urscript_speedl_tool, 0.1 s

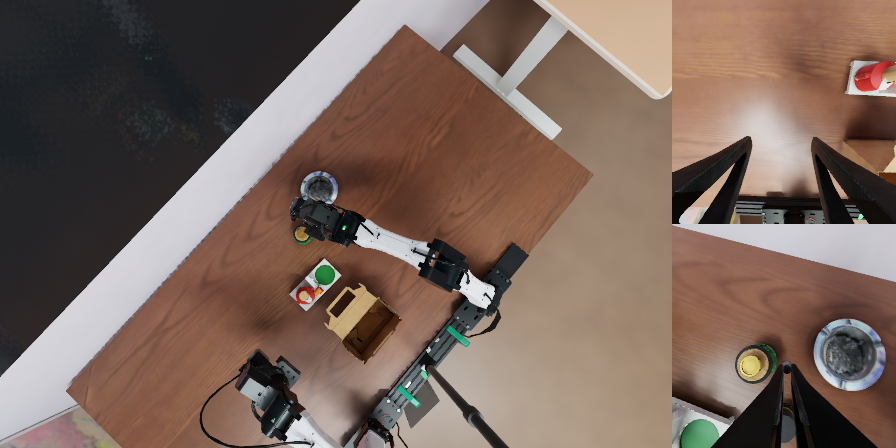R -93 1256 188, -49 84 22, 41 0 91, 9. L -169 1163 -235, -18 97 16, 67 1 74, 60. Camera 1345, -1 99 13, 100 1 0

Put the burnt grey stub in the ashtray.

speedl(in_tool([0.018, 0.139, 0.019, -0.12, -0.02, 0.21]), a=5) # right
rq_move(249) # right
speedl(in_tool([0.000, 0.000, 0.000, 0.00, 0.00, 0.00]), a=5) # left
rq_move(94) # left
